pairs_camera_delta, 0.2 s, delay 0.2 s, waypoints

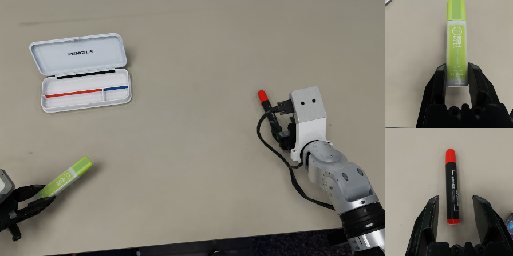R 188 -12 688, -20 -45 87, 97 -22 11, 39. L -271 122 609, 60 -25 76, 69 64 -33, 24. Camera 665, 0 -44 -90

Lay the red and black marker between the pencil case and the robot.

R: position x=-4 y=+9 z=+37 rotation rx=-0.2 ry=-0.1 rz=-0.6 grip=+1 | L: position x=+0 y=+0 z=+0 rotation rx=-0.1 ry=+0.0 rz=+0.0 grip=-24
